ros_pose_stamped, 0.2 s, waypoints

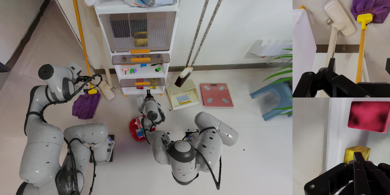R 386 -2 135, 84 4 -54, 54 8 84, 0. L 349 443 399, 50 0 -87, 0 100 0, 89. Camera -198 22 1136, 47 0 -88, -4 -100 -2
right_pose: {position: {x: 0.3860, y: -0.0021, z: 0.1350}, orientation: {x: 0.589, y: 0.652, z: 0.336, w: 0.340}}
right_gripper: {position: 0.0003}
left_pose: {position: {x: 0.3488, y: 0.4427, z: 0.3987}, orientation: {x: 0.001, y: 0.967, z: 0.002, w: 0.256}}
left_gripper: {position: 0.0888}

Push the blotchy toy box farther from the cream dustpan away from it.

right_pose: {position: {x: 0.3860, y: 0.0047, z: 0.1341}, orientation: {x: 0.604, y: 0.656, z: 0.333, w: 0.307}}
